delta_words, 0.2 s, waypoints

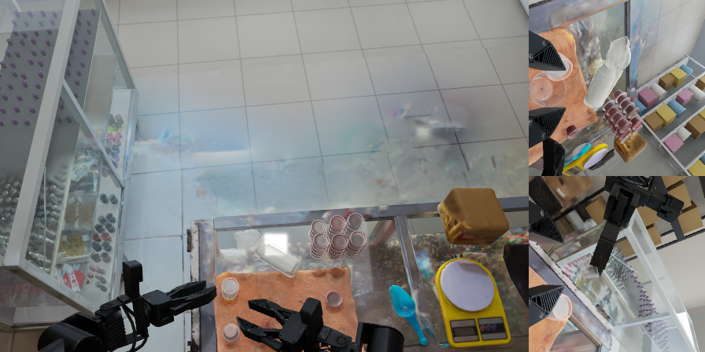R -31 1122 227, -85 33 41, 51 33 79, 48. L -129 1131 288, 79 44 44, 61 -64 -46, 43. Camera 1258, 1 88 48, 100 -1 0

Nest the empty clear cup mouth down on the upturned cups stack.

R right 20 up 5 away 10 tipnear 4 cw 5 tipleft 7 open 1 L right 20 up 15 tipnear 9 ccw 6 tipright 13 close 3
